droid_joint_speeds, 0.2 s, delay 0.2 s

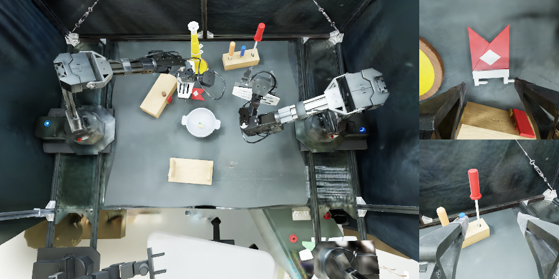R joints 10 6 28 -67 107 131, 145 -195 244, 95 -28 -15, -28 -96 -1, 59. L joints 24 22 10 -4 53 33, 169 68 37, -1 -10 -100, -99 13 0, 60. Camera -266 -8 1058, 21 -1 -98, -1 -100 1

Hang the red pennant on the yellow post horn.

[0.00, 0.00, 0.00, 0.00, 0.00, 0.00, 0.00, 0.01, 0.00, 0.01, 0.00, 0.00, 0.01, 0.00]
